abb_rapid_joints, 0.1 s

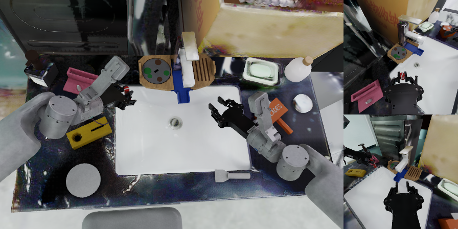R joints 37 90 -69 -114 74 -8 6, 455 -254 278, 77 53 -37, 57 -82 0, 30. L joints -50 39 62 -101 -65 43 7, 513 9 250, 54 -57 -62, -73 -68 -1, 16. Camera 161 -5 1012, 34 -14 -93, -7 -99 13
T_ROB_R: MoveAbsJ [36.6,90.0,-68.8,-114.4,73.7,-7.6,6.0], vmax, fine, tool0;
T_ROB_R: g_MoveTo 30.0;
T_ROB_L: MoveAbsJ [-50.1,38.9,62.0,-101.1,-64.9,43.4,7.0], vmax, fine, tool0;
T_ROB_L: g_MoveTo 15.6;

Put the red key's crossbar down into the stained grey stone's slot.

T_ROB_R: g_MoveTo 29.6;
T_ROB_L: MoveAbsJ [-48.4,30.6,59.9,-98.1,-68.5,45.7,20.7], vmax, fine, tool0;
T_ROB_L: g_MoveTo 0.0;
